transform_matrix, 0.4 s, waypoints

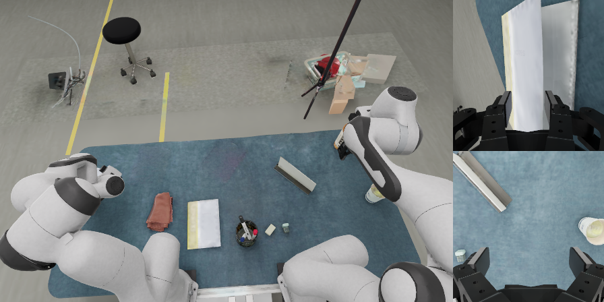R 351 -449 335, 0 0 -100, 2 -100 0, 81. L 424 618 77, 33 62 -71, -34 -62 -71, 35. Camera -108 28 1192, 52 -2 -85, -7 -100 -2
right matrix: 1.000 0.019 0.001 0.351 0.019 -1.000 -0.003 -0.449 0.001 0.003 -1.000 0.335; gripper: 0.081
left matrix: 0.883 -0.335 0.330 0.424 -0.470 -0.624 0.624 0.618 -0.003 -0.706 -0.708 0.077; gripper: 0.035

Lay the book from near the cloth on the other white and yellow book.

left matrix: 0.893 -0.317 0.320 0.423 -0.451 -0.632 0.630 0.611 0.002 -0.707 -0.707 0.073
